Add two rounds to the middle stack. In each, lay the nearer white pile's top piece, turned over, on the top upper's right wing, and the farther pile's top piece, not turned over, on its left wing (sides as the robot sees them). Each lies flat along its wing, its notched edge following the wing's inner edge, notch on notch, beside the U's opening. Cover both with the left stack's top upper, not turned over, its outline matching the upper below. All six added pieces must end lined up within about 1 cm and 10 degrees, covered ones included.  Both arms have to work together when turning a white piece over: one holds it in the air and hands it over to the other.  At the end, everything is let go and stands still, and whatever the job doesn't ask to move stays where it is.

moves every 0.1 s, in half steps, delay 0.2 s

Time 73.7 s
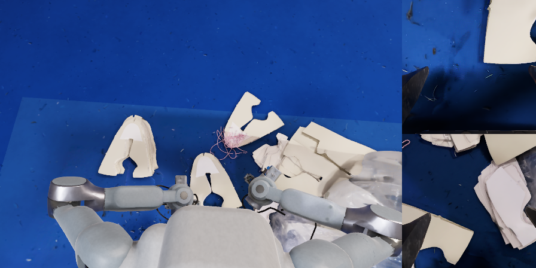C571 R564818306515597519578500438100e629715256 L484835288497600502600503500100e398727283

L484488514
L486490514
L488492514
L488492514
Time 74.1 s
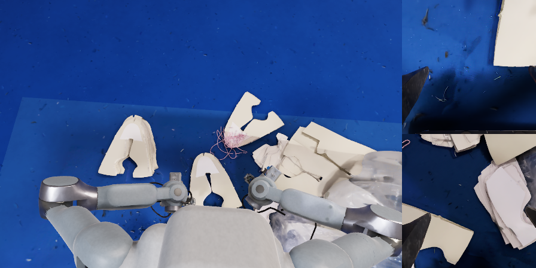C571 R564818306515597519578500438100e629715256 L479833291497600502600503500100e394724282

L487492512
L487490512
L491492509
L497496508
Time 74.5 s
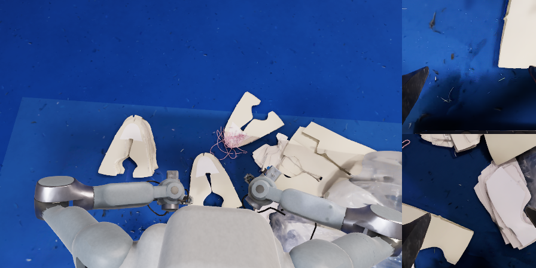C571 R564818306515597519578500438100e629715256 L477831292497600502600503500100e392722282

L501498506
L501498506
L499498506
L499498506
L499498504
hold
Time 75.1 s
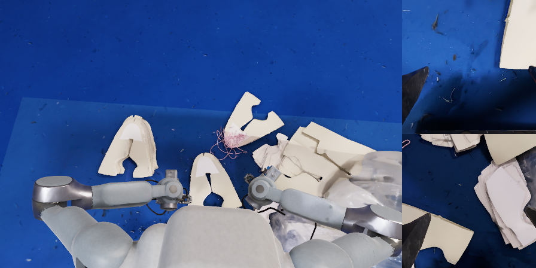C571 R564818306515597519578500438100e629715256 L476831293497600502600503500100e392721282

hold
hold
hold
hold
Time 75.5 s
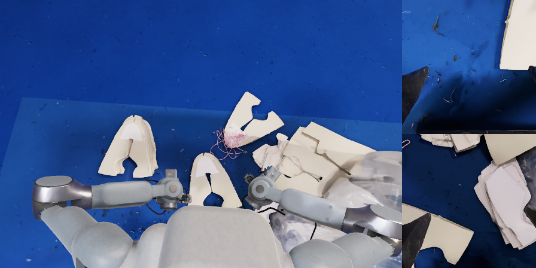C571 R564818306515597519578500438100e629715256 L476831293497600502600503501100e392721282

hold
hold
hold
hold
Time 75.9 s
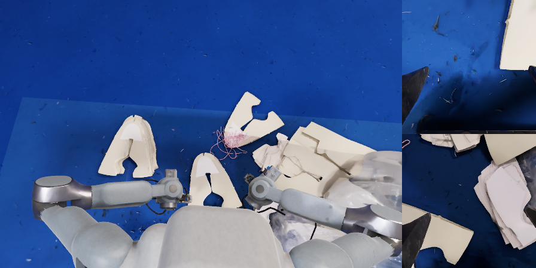C571 R564818306515597519578500438100e629715256 L476831293497600502600503501100e392721282

hold
hold
hold
hold
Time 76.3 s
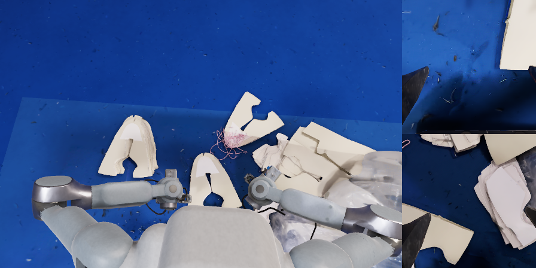C571 R564818306515597519578500438100e629715256 L476831293497600502600503501100e392721282

done
